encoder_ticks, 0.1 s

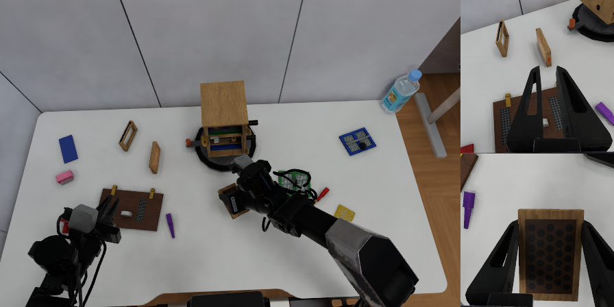R joints 41 108 -72 11 7 20, 326 -21 94, 42 52 -74, 46 -83 -33, 54. L joints -9 65 -23 -28 -9 9, 289 257 178, 91 -29 -29, -34 -94 -11, 17. Camera 72 -12 879, 42 -1 -91, -5 -100 -1
2516,3277,1229,2174,2129,2281,54,1941,2783,1792,1732,1950,2145,17

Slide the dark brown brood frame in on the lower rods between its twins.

2510,3269,1242,2111,2143,2372,13,1941,2783,1792,1732,1950,2145,17
